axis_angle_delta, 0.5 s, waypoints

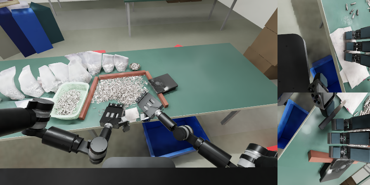R 508 -62 43, 18 -36 -91, -98 -3 -19, 10, tips -111 -72 125, -92 -89 114, -64 -102 117, -43 -122 111. L 415 99 31, -23 -7 -97, 84 50 -23, 79, tips -111 53 139, -132 141 136, -108 162 132, -83 181 129. Base. Camera 43 0 808, 63 0 -77, 0 -100 0

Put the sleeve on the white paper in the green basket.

right position: 0.0 0.0 0.0; gripper: 0.9; thumb: -0.1 0.0 0.0; index: -0.1 -0.1 0.0; middle: 0.0 0.0 0.0; ring: 0.0 0.0 0.0
left position: 2.2 0.1 -0.7; rotation: -0.44 -0.09 0.89 0.4; gripper: 6.1; thumb: 0.0 0.4 -0.2; index: 1.2 -1.5 -0.3; middle: 1.3 -1.7 -0.3; ring: 1.0 -1.4 -0.3
base: 0.0 0.0 0.1
